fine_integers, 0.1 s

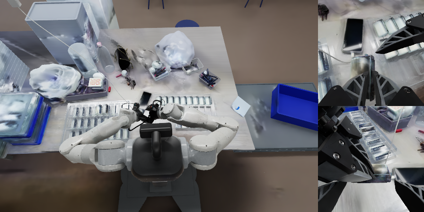R 327 80 151, 26 72 -65, 94 -35 -2, 78. L 330 106 153, 47 -27 -84, -36 -93 9, 6. Camera -164 -14 1232, 46 0 -89, -3 -100 -2
32663,8020,15054,-20431,-13995,-9264,7831,33009,10635,15341,28016,-4811,7900,576

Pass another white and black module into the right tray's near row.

32875,8459,14939,-20379,-14038,-9331,7960,33023,10715,15362,28049,-4876,7901,0
